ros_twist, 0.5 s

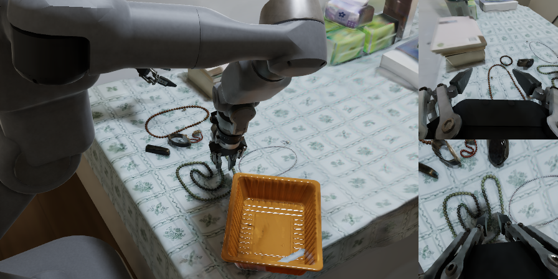R 412 16 23, 7 26 -96, 96 -26 0, 27. L 422 335 123, 79 -21 -57, -26 -97 0, 88. Camera -126 -854 957, 38 67 -63, 87 -49 0

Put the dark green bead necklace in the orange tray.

right_twist: {linear: {x: 0.001, y: 0.000, z: -0.021}, angular: {x: 0.00, y: 0.00, z: 0.01}}
right_gripper: {position: 0.026}
left_twist: {linear: {x: 0.000, y: 0.000, z: 0.000}, angular: {x: 0.00, y: 0.00, z: 0.00}}
left_gripper: {position: 0.088}
